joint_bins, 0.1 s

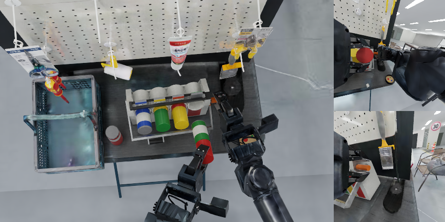R joints -22 -21 28 -72 -122 0 -18, 639 -168 176, 86 31 -41, -42 -5 -91, 35. L joints -31 17 -78 -111 -42 59 -18, 459 -107 249, 79 -46 -41, -49 -6 -87, 44. Camera 280 4 1603, 22 -1 -97, -4 -100 0

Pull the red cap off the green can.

131 126 127 121 128 126 126 87 131 135 138 118 140 123 121 0
